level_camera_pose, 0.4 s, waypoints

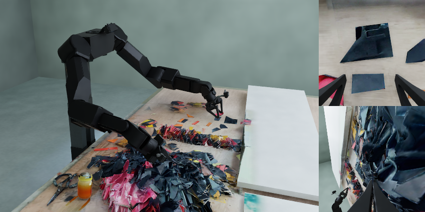R 39 702 1329, 71 65 27, -60 76 -23, 1. L 340 779 2005, 47 86 -19, -38 0 -92, 79. Camera 812, 0 34 94, 100 0 0
R510675582571565527440576477001 L585695751547586481462500408079

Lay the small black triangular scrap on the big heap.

R508677579571565526439576478000 L585697752546587481462500408080
